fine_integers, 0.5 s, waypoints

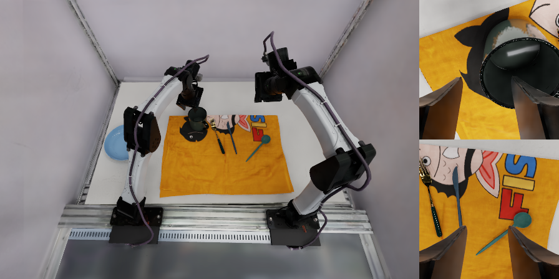R 404 -174 265, 62 13 -77, 13 -99 -6, 41. L 473 120 112, 35 -8 -93, -26 -97 -1, 51. Camera -111 15 850, 49 1 -87, 2 -100 0
40380,-17429,26452,-28675,-1618,-10131,4111,47335,11954,11208,30288,-3987,5587,5127

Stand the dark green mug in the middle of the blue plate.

40377,-17434,26427,-28690,-1618,-10108,4030,47159,12354,7649,30317,-4214,5044,5172
